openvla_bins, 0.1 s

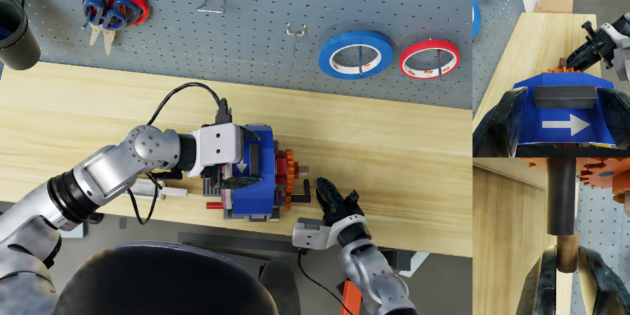R 148 49 747, -34 -68 64, 0 -69 -73, 15. L 26 2 630, 86 8 50, 1 98 -17, 58. Camera 811, 0 -23 -97

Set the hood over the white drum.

128 128 128 128 128 128 27 127 128 127 128 128 128 186
